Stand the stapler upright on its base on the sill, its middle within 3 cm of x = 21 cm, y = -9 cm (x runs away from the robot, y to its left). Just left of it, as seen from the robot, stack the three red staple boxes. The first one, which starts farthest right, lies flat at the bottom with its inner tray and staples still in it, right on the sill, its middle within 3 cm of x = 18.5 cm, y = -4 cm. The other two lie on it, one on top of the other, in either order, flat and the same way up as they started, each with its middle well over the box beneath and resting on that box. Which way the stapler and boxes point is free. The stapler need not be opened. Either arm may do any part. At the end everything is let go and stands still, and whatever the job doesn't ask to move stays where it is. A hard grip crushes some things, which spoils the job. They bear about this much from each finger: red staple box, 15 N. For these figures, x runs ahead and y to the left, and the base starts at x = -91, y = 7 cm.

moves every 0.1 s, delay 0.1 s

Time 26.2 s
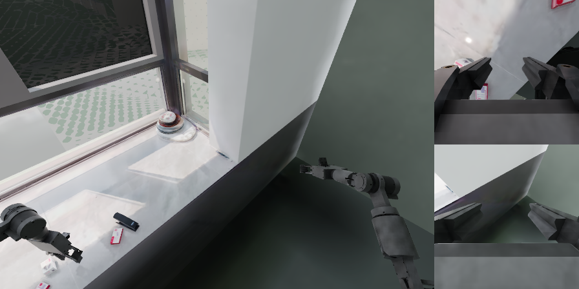C543 R609689410500565576600497502075e614645270 L351731318500600499599500483053e330627248 E500543

L450501450500509500500e475470454
L456506456500506501500e484476461
L463511462499504501500
L478512477
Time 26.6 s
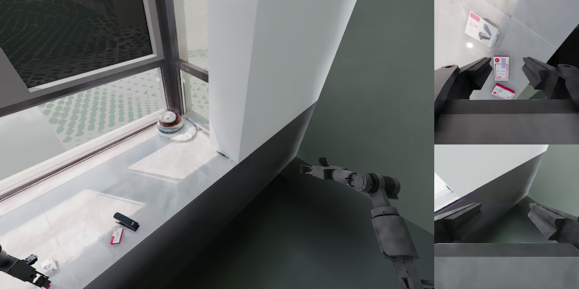C543 R609689411500565576600497502075e614645270 L333733299500600499596500471053e320617232 E500543

L489513489
L498508497
L500502499
hold
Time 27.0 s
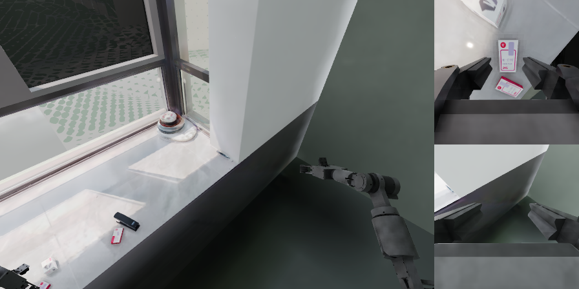C543 R609689410500565576600497502075e614645270 L328737295499600499595500470053e320615229 E500543

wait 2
L500504501
L501508501
L502515502
L503520502500501499500
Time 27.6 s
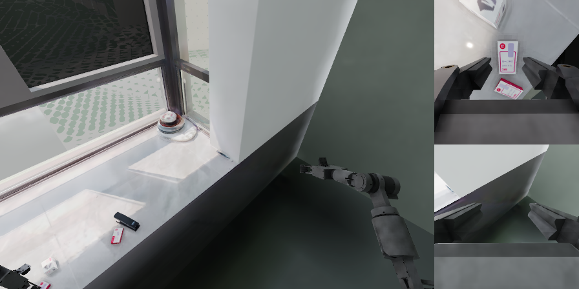C543 R609689410500565576600497502075e614645270 L328739295500600499595500470053e320616229 E500543

L502516502
L501510502
L501505501500500500489
L500501501500500500489
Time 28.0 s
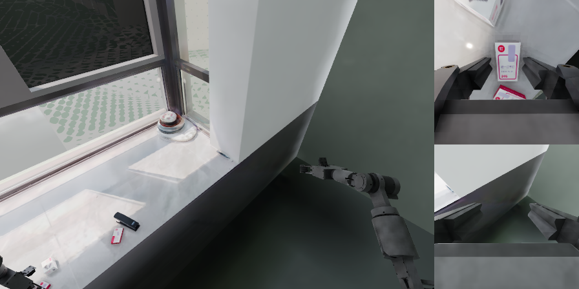C543 R609689410500565576600497502075e614645270 L329744295500600499595499469053e322619231 E500543

L500500500500500500485
L500500500500500500495
hold
hold
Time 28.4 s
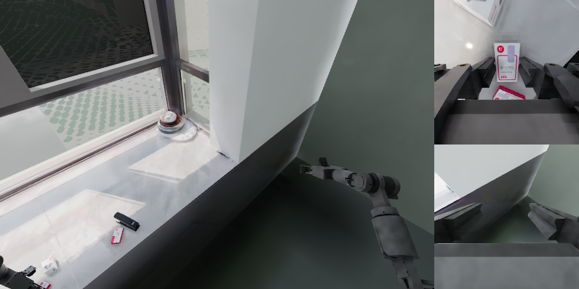C543 R609689410500565576600497502075e614645270 L329745296500600499595499469038e323619231 E500543

L500494500
L500488500
L500477500
L499468500
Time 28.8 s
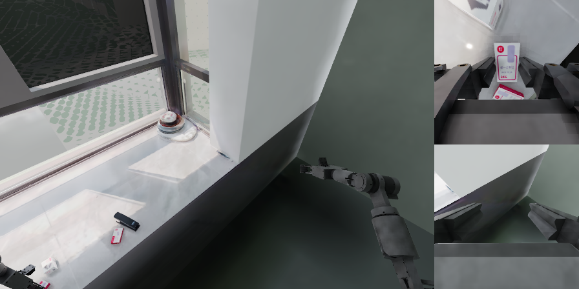C543 R609689410500565576600497502075e614645270 L329741296501600499595499469038e321617230 E500543

L498473499
L499482499
L500492499
L499498500
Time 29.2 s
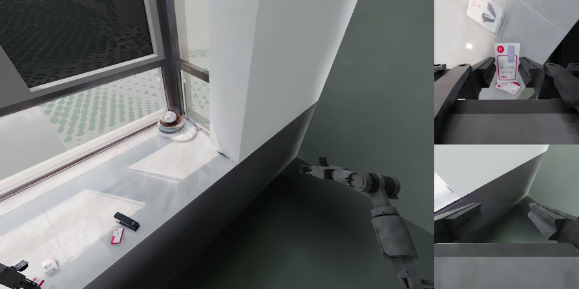C543 R609689410500565576600497502075e614645270 L329732296501600499595499469038e318613229 E500543

hold
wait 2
L506500505
L512500511501499501500
L525500525501496501500
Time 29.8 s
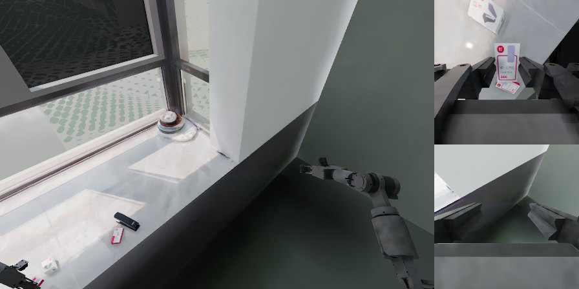C543 R609689410500565576600497502075e614645270 L330731297500600499595500470038e319614230 E500543

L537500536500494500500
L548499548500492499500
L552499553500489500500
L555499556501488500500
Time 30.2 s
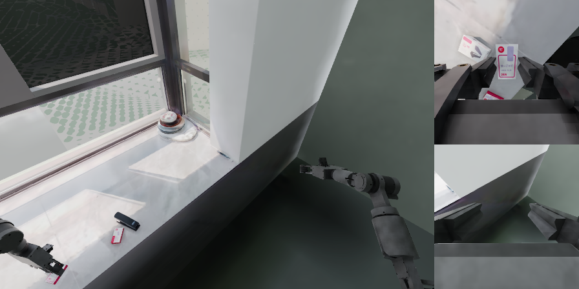C543 R609689410500565576600497502075e614645270 L343731309500600498598500479038e325623240 E500543

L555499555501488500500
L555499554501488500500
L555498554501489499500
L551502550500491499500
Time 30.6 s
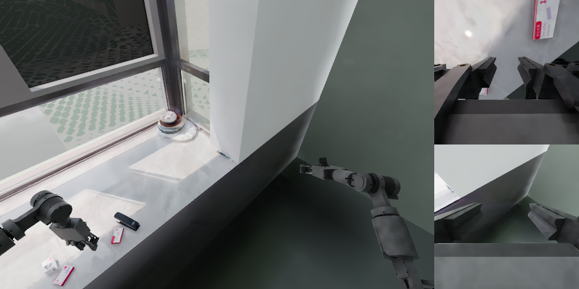C543 R609689410500565576600497502075e614645270 L368732334500600499600500500038e344636264 E500543

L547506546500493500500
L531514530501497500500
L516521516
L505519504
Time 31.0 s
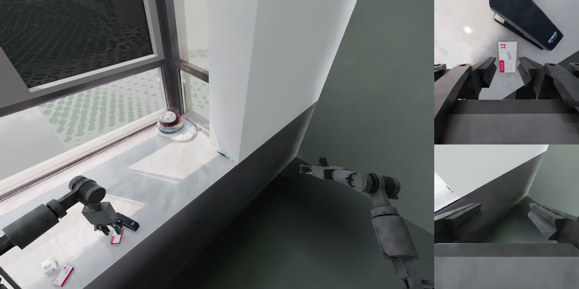C543 R609689410500565576600497502075e614645270 L384736349500600499600500509038e359638279 E500543

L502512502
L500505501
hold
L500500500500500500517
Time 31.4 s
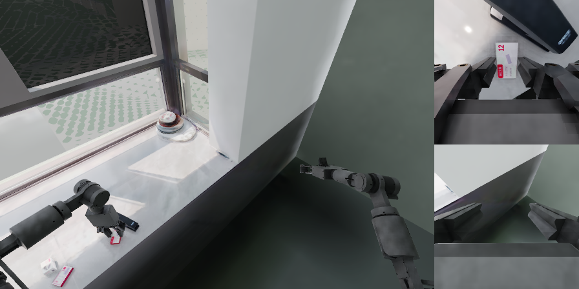C543 R609689410500565576600497502075e614645270 L384741350500600499600500509038e361639280 E500543

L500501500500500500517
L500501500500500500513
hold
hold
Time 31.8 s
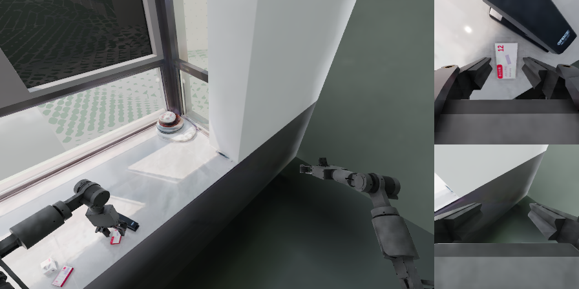C543 R609689410500565576600497502075e614645270 L384741350500600499600500509053e361639280 E500543

hold
L499492499
L499485498
L492476492500501500500
L486470485500503500500
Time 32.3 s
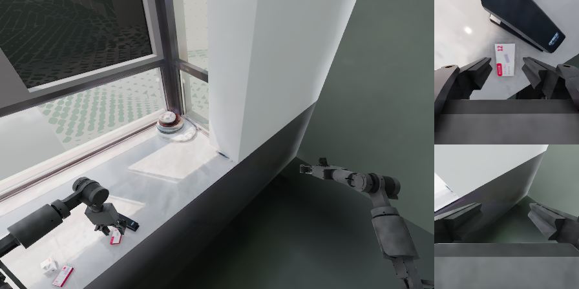C543 R609689410500565576600497502075e614645270 L384736350500600500600500508053e359638279 E500543

L474478474499505500500
L467488466499506500500
L457496455500508501500
L451500449500510500500
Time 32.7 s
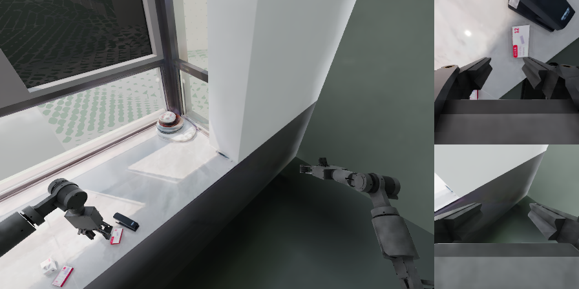C543 R609689410500565576600497502075e614645270 L373728339500600500600500499053e347636268 E500543

L447502445499510500500
L448501445499510501500
L454506451500508501500
L459510457500506500500
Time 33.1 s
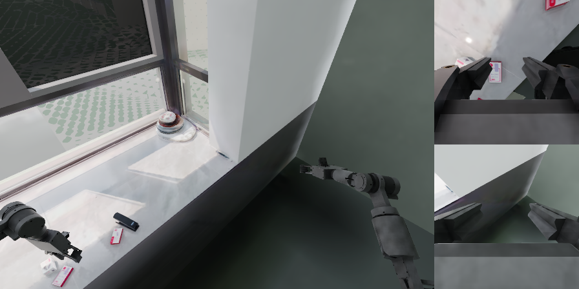C543 R609689410500565576600497502075e614645270 L353728317500600500599500483053e331629248 E500543

L475513473
L488515487e502501489
L497509496e505504496
L499502498
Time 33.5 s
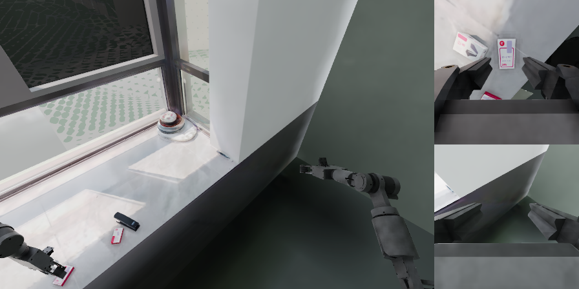C543 R609689410500565576600497502075e614645270 L344733308500600499598500479053e327624238 E500543

hold
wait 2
L500506501
L500511502
L500520502
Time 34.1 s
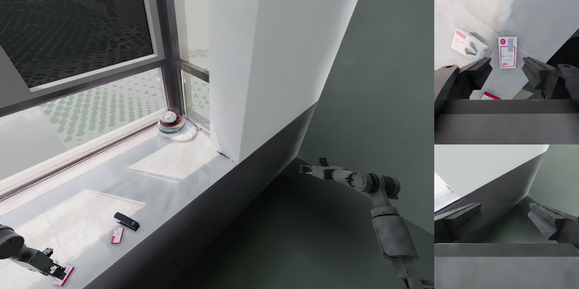C543 R609689410500565576600497502075e614645270 L344734307500600499598500480053e327625237 E500543

L501527503
L502521502
L501513501
L500507501499499500489
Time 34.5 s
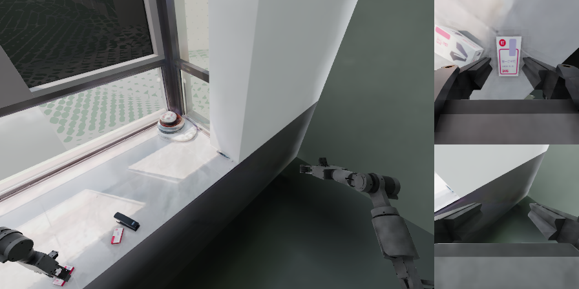C543 R609689410500565576600497502075e614645270 L344743308500600499598500480053e330628239 E500543

L501502500499499500490
L501500501500500500486
L500501500500500500494
hold
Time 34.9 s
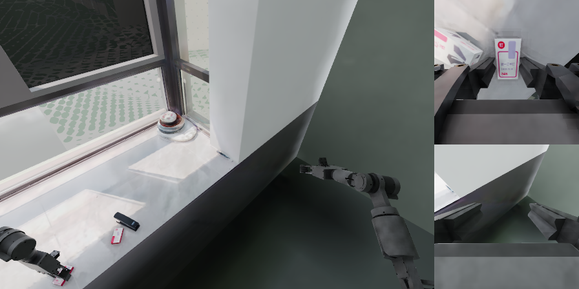C543 R609689410500565576600497502075e614645270 L344745309500600499598500480041e331628241 E500543

hold
L500494500
L500488500
L500476500
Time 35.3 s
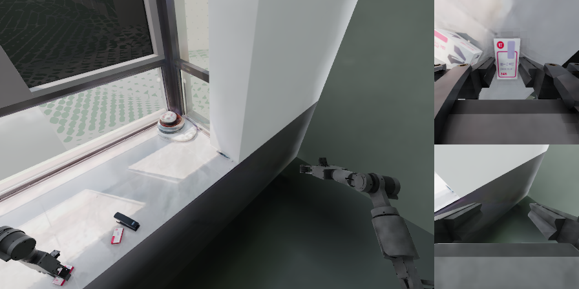C543 R609689410500565576600497502075e614645270 L344743309500600499598500480038e331628240 E500543

L500467500
L499474500
L499483499
L499492500
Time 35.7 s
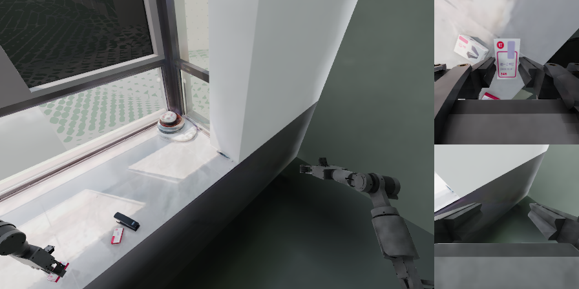C543 R609689410500565576600497502075e614645270 L344732309500600499598500480038e327625239 E500543

L499498500
hold
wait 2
L505500506
L511500511501499500500
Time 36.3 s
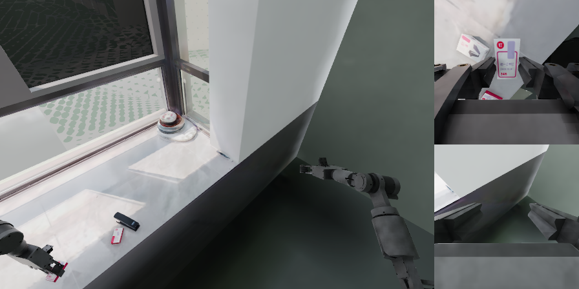C543 R609689410500565576600497502075e614645270 L344731309500600499598500480038e327625240 E500543

L523500523501496500500
L534500533500494500500
L545499545500492500500
L550499550500490500500
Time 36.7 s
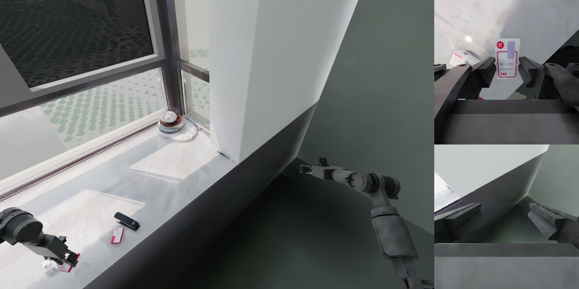C543 R609689410500565576600497502075e614645270 L352731317500600499599500486038e332630246 E500543

L553499553501489499500
L552499553501489499500
L547503547501492500500
L542507541501494500500
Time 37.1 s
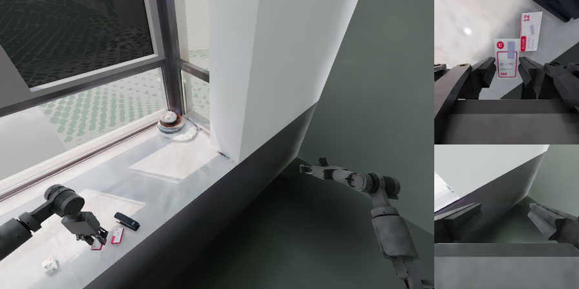C543 R609689410500565576600497502075e614645270 L375732340500600499600500504038e350638269 E500543

L526515526500497500500
L514521514
L505518504
L502511501
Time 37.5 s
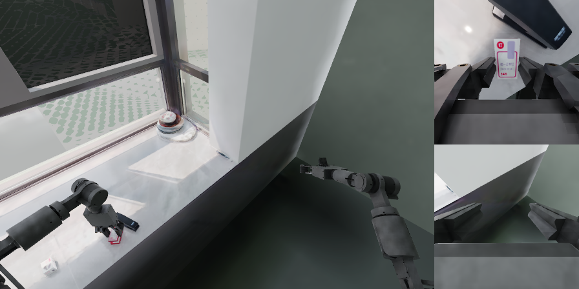C543 R609689410500565576600497502075e614645270 L384739348500600499600500509038e360639279 E500543

L500505500
hold
L500500500500500500517
L500500500500500500517
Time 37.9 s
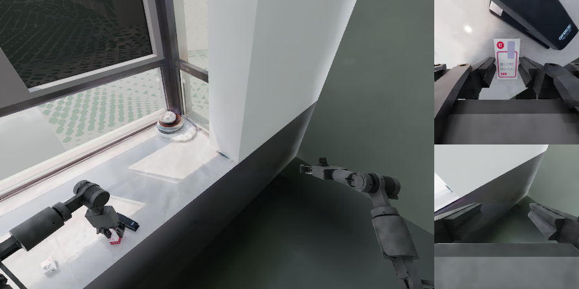C543 R609689410500565576600497502075e614645270 L384741349500600499600500509040e361639279 E500543

L500500500500500500513
hold
hold
hold
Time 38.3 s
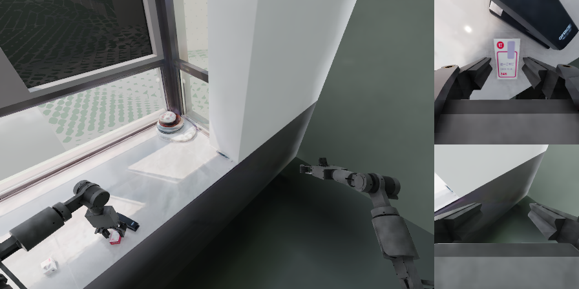C543 R609689410500565576600497502075e614645270 L384741348500600499600500509053e361639279 E500543

L500493501
L500486500
L496477495500498500500
L491471490
L479481476500495500500
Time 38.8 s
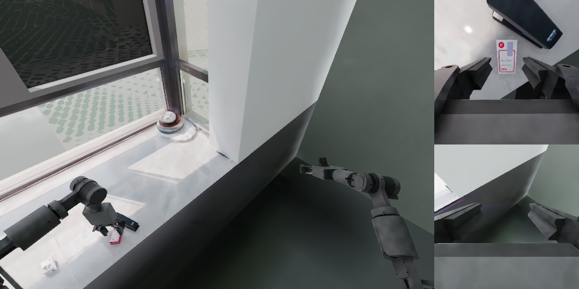C543 R609689410500565576600497502075e614645270 L384733348500600499600500509053e359639277 E500543

L470492465500492500500
L460499452499490500500
L456500448500488500500
L454501445500486501500
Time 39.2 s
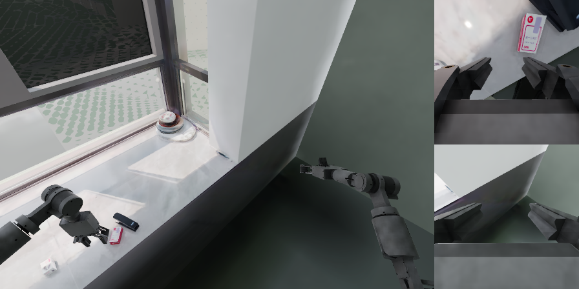C543 R609689410500565576600497502075e614645270 L371729333501600499598500522053e349639261 E500543

L455501444499485500500
L455501444499484500500
L455501445500484500500e491487442
L455501445500484500500e494485443
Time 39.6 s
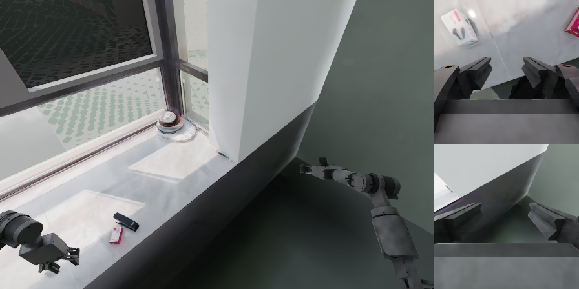C543 R609689410500565576600497502075e614645270 L352729311500600499590500543053e341634237 E500543

L455501445499484500500
L456501445499486500500
L457501446500488500500
L463508454500491500500
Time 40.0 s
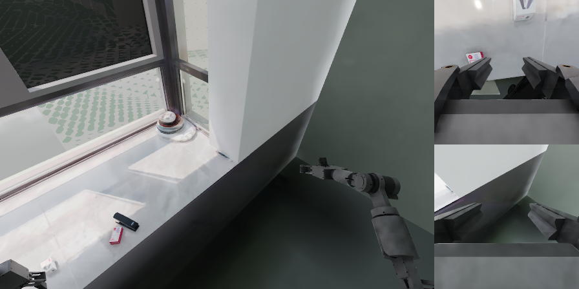C543 R609689410500565576600497502075e614645270 L334729288500600499579500562053e339627216 E500543

L470515462499493500500
L483516479499496500500
L493515491
L499508498
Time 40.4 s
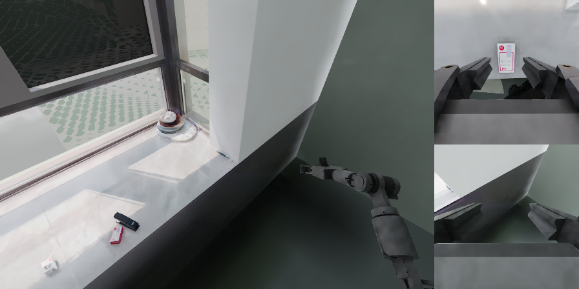C543 R609689410500565576600497502075e614645270 L323735275500600498573501568053e339622207 E500543

L500502500
hold
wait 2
L500504500
L500508500
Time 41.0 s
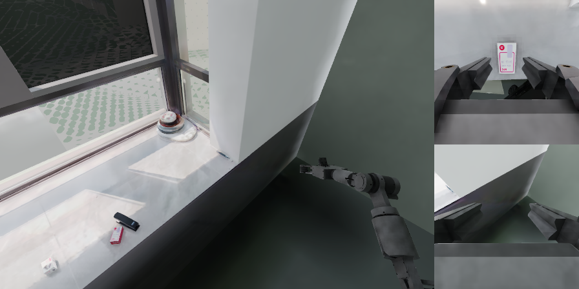C543 R609689410500565576600497502075e614645270 L323736275500600498573501568053e339622207 E500543

L501516500
L501522500
L501517501
L501510501
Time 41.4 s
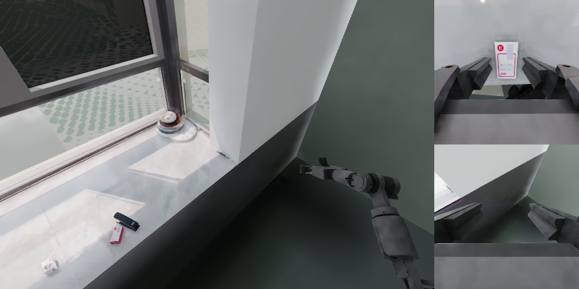C543 R609689410500565576600497502075e614645270 L323743275500600499573501568053e341624209 E500543

L500505500501500500490
L500502500501500500490
L500500500500500500485
L500500500500500500494
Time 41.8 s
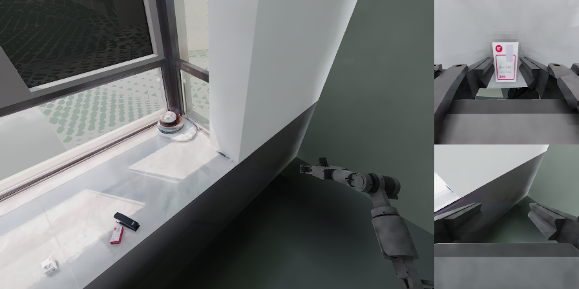C543 R609689410500565576600497502075e614645270 L324745276501600500573500568042e341625209 E500543

hold
hold
L500494500
L500488500
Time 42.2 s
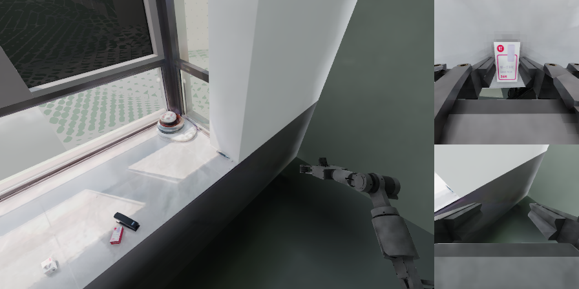C543 R609689410500565576600497502075e614645270 L324745276501600500573500568038e341625209 E500543

L500476500
L499467499
L499474499
L499483499
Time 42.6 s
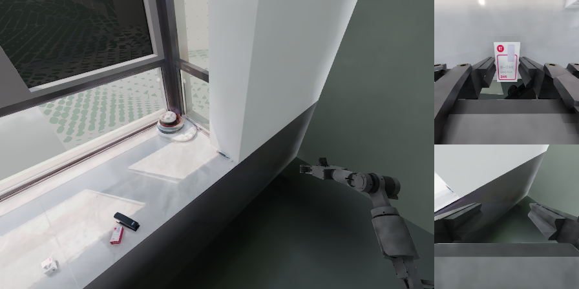C543 R609689410500565576600497502075e614645270 L324735276500600500573500568038e339622206 E500543

L500492499
L500498500
hold
hold
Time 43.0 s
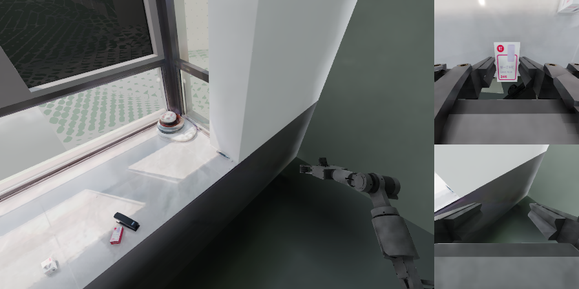C543 R609689410500565576600497502075e614645270 L324731276500600500574500568038e338621206 E500543

hold
L504499505500501501500
L508498510499502501500
L519495523500504500500
L527493534500506500500
L536493545500510500500
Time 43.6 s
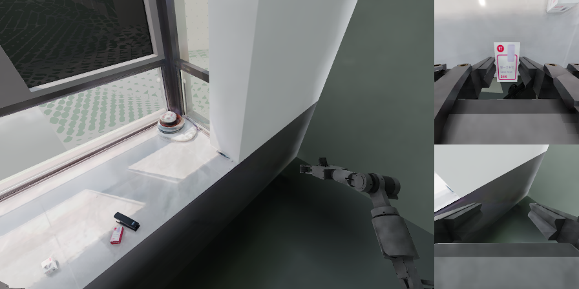C543 R609689410500565576600497502075e614645270 L327730279500600499575501566038e338623208 E500543

L541493552500513500500
L543495555501515499500
L543497555501516500500
L543498555501516500500
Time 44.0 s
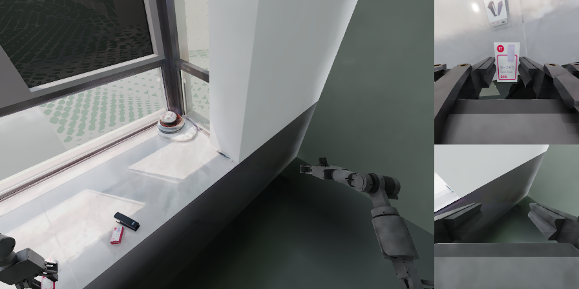C543 R609689410500565576600497502075e614645270 L346728302500600499587501549038e340632229 E500543

L544499556501516500500
L544499556500516500500
L544498556500516500500
L544498556501514500500
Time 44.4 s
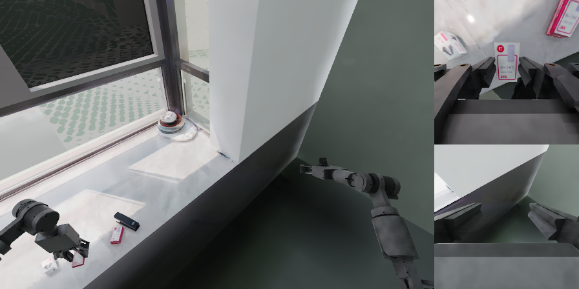C543 R609689410500565576600497502075e614645270 L364728325499600499596501527038e346638252 E500543

L544499555501512500500
L539504548500510499500
L534508542500507499500
L521515525501503500500e523501523
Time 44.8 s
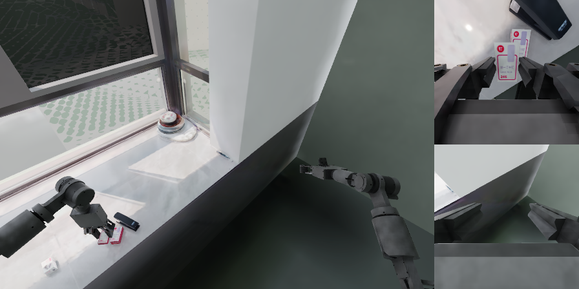C543 R609689410500565576600497502075e614645270 L380730345499600498599501511038e356639274 E500543

L511520513
L503517503
L501510501
L500505500
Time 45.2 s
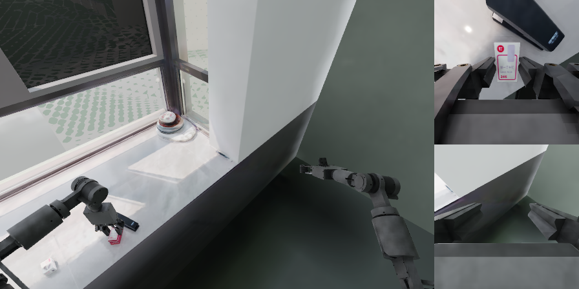C543 R609689410500565576600497502075e614645270 L384736349500600499600500509038e361639279 E500543

hold
L500500501500501500517
L500500500500501500517
L500500500500500500513
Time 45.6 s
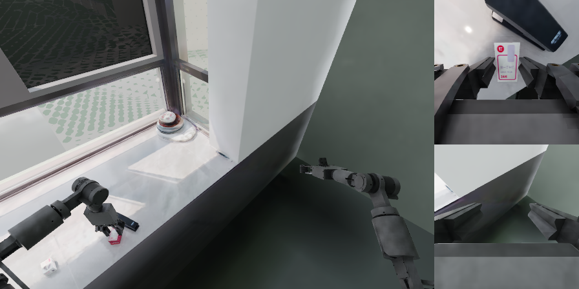C543 R609689410500565576600497502075e614645270 L384737349500600499600501509046e362639279 E500543

hold
hold
hold
L500494500
L500488500
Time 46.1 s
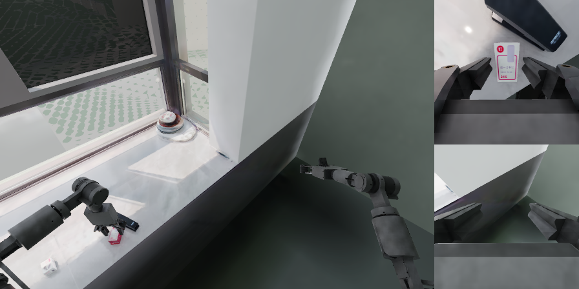C543 R609689410500565576600497502075e614645270 L384737350500600499600500509053e361639279 E500543

L498476499500500500521
L496465498500500500521
L486466492500500500516
L476470487500500500505
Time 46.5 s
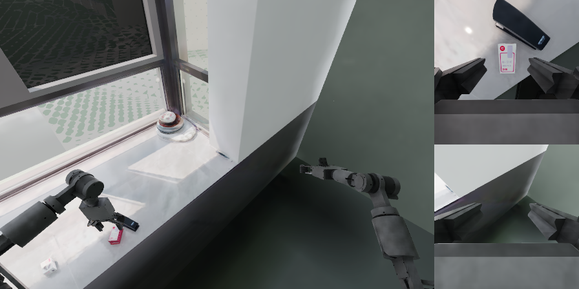C543 R609689410500565576600497502075e614645270 L383726349500600500600500508071e358639278 E500543

L468479482
L466485481
L474491485
L484495490
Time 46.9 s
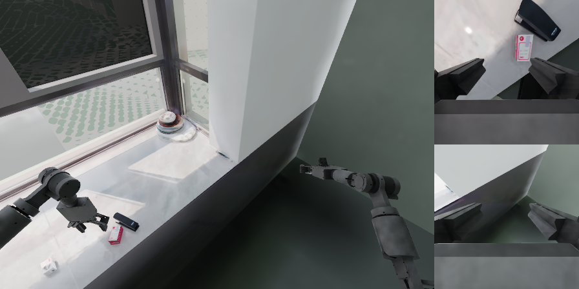C543 R609689410500565576600497502075e614645270 L371717343500600500600500508072e349637272 E500543

L493498496
L498500499
hold
hold
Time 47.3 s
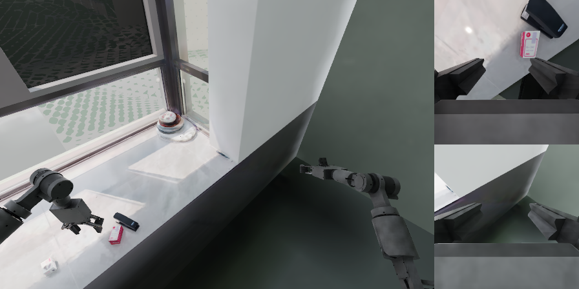C543 R609689410500565576600497502075e614645270 L369716341500600500600500508072e347636270 E500543

hold
hold
hold
hold
